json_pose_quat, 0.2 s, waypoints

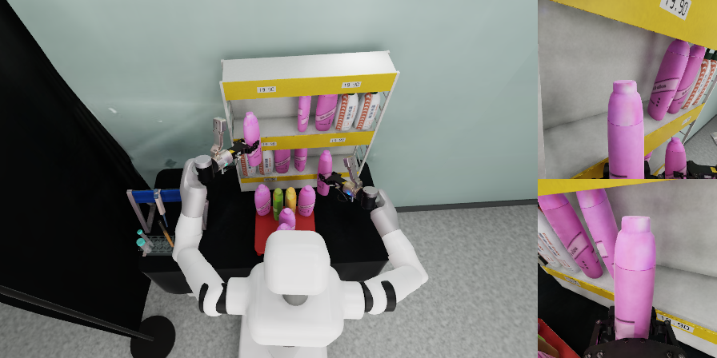R 606 -190 210, 74 57 -36, 52 -82 -23, 44. L 593 142 468, 74 -61 -27, -56 -79 23, 44. Camera -200 49 1364, 56 2 -83, 0 -100 -3
{"right": {"position": [0.606, -0.190, 0.210], "rotation": [0.249, -0.808, -0.167, -0.507], "gripper": 0.044}, "left": {"position": [0.593, 0.142, 0.468], "rotation": [0.268, 0.778, -0.177, 0.540], "gripper": 0.044}}

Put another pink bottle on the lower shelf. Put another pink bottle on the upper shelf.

{"right": {"position": [0.673, -0.178, 0.257], "rotation": [0.240, -0.822, -0.145, -0.496], "gripper": 0.022}, "left": {"position": [0.652, 0.070, 0.546], "rotation": [0.245, 0.813, -0.110, 0.516], "gripper": 0.022}}
